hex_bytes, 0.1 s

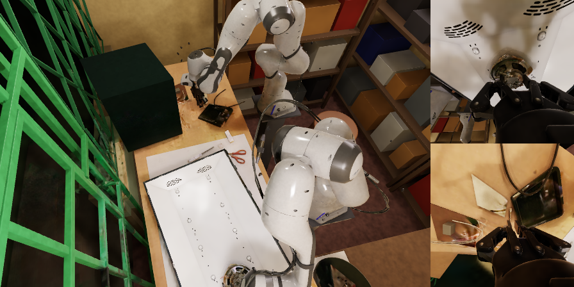R -89 1097 988, 1 100 1, 61 0 -80, 18. L 90 1064 78, -9 91 42, -98 1 -22, 59. Camera 1147, 0 84 55, 100 0 0

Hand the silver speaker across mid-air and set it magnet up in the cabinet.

800800800800800800CCE7FF7FC7FB800800800CB1
